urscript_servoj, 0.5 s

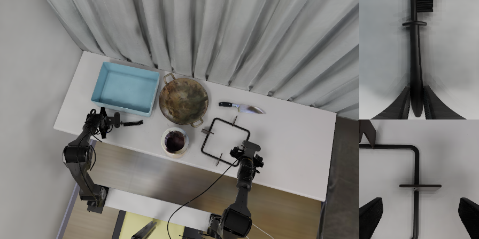R joints -10 93 -44 1 13 -2, 363 -361 101, 55 -10 -83, -16 -99 1, 91. L joints 12 113 -60 1 35 83, 354 374 15, 15 5 -99, -94 -30 -16, 15. Camera 77 -96 1484, 26 7 -96, 24 -97 0
servoj([-0.1777, 1.6312, -0.7750, 0.0116, 0.2321, -0.0415]) # right
rq_move(25) # right
servoj([0.2094, 1.9773, -1.0545, 0.0148, 0.6056, 1.4473]) # left
rq_move(217) # left

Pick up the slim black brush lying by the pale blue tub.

rq_move(27) # right
servoj([0.0579, 1.8262, -0.8616, 0.0543, 0.5827, 1.2457]) # left
rq_move(255) # left
